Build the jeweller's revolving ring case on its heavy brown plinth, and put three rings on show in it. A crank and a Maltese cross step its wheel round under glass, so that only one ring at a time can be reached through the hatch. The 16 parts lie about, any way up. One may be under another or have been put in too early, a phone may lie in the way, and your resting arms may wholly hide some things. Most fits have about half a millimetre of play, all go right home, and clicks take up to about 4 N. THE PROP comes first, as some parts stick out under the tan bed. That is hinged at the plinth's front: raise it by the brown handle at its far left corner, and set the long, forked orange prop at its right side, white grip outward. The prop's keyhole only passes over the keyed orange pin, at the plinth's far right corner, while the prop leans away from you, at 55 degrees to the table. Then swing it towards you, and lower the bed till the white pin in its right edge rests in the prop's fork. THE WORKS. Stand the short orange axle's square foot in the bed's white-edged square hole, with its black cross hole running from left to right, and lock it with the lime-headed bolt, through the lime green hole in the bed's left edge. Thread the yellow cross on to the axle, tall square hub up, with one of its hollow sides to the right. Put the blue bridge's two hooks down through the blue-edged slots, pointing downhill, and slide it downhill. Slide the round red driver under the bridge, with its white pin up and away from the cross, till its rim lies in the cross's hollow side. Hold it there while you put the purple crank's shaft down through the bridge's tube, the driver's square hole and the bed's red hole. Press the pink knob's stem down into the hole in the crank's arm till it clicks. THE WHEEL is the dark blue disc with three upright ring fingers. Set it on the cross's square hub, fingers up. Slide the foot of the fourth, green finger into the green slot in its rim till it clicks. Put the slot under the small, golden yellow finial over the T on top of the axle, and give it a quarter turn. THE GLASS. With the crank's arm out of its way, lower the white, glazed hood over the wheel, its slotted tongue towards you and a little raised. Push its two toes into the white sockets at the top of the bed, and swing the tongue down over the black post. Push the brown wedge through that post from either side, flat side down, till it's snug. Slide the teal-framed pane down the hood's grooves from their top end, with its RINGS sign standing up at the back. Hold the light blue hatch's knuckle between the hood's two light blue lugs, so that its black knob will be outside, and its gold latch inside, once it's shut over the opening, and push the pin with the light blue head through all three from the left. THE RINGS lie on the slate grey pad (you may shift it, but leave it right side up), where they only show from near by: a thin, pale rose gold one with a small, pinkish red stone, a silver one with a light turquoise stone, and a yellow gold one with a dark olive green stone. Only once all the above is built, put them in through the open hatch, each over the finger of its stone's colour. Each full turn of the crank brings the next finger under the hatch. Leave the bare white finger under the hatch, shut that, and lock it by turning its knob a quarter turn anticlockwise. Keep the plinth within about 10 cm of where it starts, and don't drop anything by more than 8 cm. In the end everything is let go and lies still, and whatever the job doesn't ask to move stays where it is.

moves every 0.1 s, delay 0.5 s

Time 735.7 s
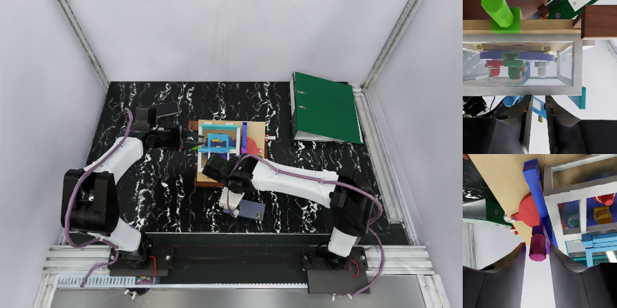C559 R510702363505582557404488526022 L473698384572558539504441581016

hold
hold
hold
R498500500500506504490
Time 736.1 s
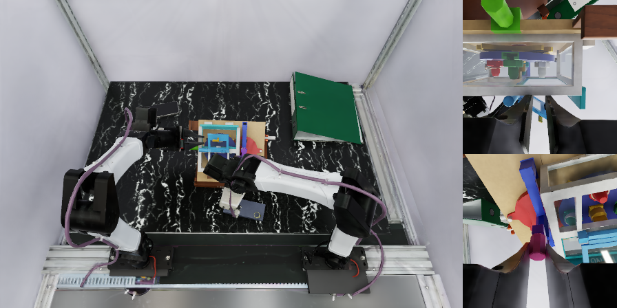C559 R509701363502582557404486524017 L473698384572558539504441581016

R496500501500511508490
R494500501500517512490
R493500503500522514490
R493502503500524515490
R494503504500526515490
R496503504500526515490
